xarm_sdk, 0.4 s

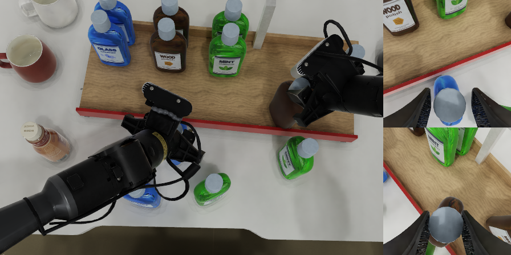R 377 -162 208, 36 43 -83, 76 -64 0, 31. L 294 51 169, 47 -22 -85, -39 -92 2, 43. Camera 101 5 864, 28 2 -96, 9 -100 0
right.set_servo_cartesian([376.5, -162.2, 207.7, -179.7, -34.0, 49.7])
right.set_gripper_position(268)
left.set_servo_cartesian([293.9, 50.6, 168.5, 178.7, -31.3, -22.1])
left.set_gripper_position(364)

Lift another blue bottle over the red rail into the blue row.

right.set_servo_cartesian([377.8, -160.2, 213.9, -180.2, -34.3, 49.4])
right.set_gripper_position(142)
left.set_servo_cartesian([277.7, 63.3, 187.2, 179.2, -29.0, -27.3])
left.set_gripper_position(367)
